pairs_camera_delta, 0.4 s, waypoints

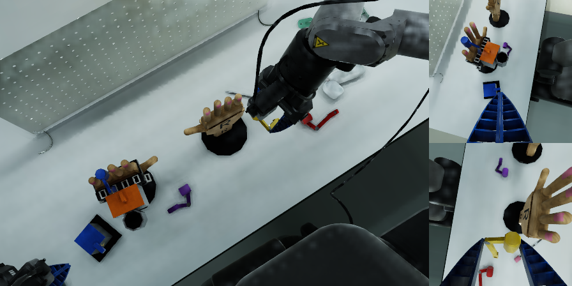R 111 -53 881, -31 49 81, -65 -74 20, 53. L -263 221 704, 39 -24 89, 73 67 -14, 0. Camera 1055, 0 -20 -98

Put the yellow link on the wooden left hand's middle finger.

R: position x=-61 y=+72 z=-52 rotation rx=-7.6 ry=-5.0 rz=+1.7 grip=-4 | L: position x=+0 y=+0 z=+0 rotation rx=+0.1 ry=+0.0 rz=+0.0
